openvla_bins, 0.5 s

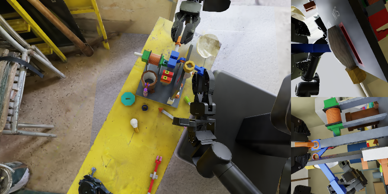R 128 -214 770, -34 89 -29, 93 29 -23, 10. L 216 -91 777, 2 -100 2, 46 -1 -89, 18. Camera 913, 0 -20 -98

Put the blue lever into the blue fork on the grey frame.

128 128 128 128 128 128 0 121 126 126 126 134 127 0
